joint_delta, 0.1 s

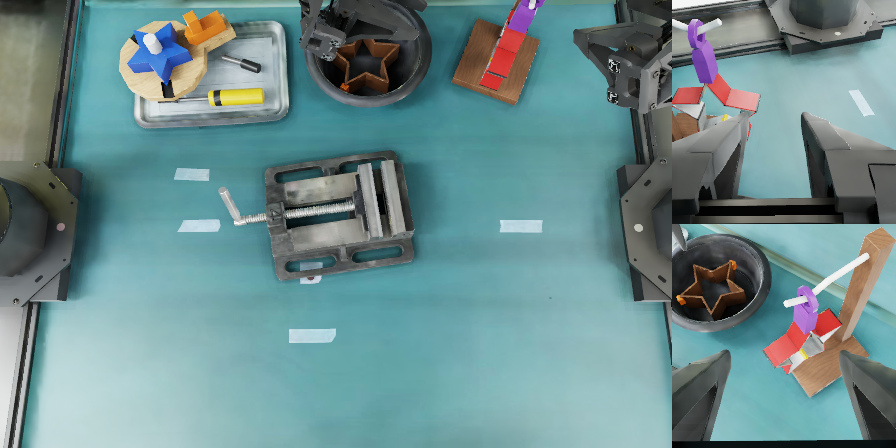R joints -6 -45 48 -47 57 67, 147 -247 271, 67 45 -59, 55 -84 0, 60. L joints 37 21 7 -92 49 113, 199 -72 209, -25 -92 -30, -96 27 0, 31. Camera -139 0 674, 23 2 -97, 0 -100 -2

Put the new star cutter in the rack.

R500500500500500500501 L500487518494504510501
